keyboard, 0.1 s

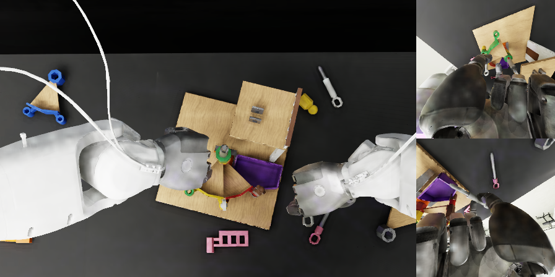R 197 926 61, 0 100 1, 100 0 -4, 10, tips -44 -85 192, -42 -102 192, -26 -77 96, -8 -80 90, 10 -86 79. L -45 812 116, -8 97 23, 97 2 24, 18, tips -45 82 192, -43 107 191, -25 79 99, -6 81 93, 14 87 84. Camera 1030, 0 98 20, 100 0 0

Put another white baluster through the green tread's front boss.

R> a1 r9 x10 L> z2
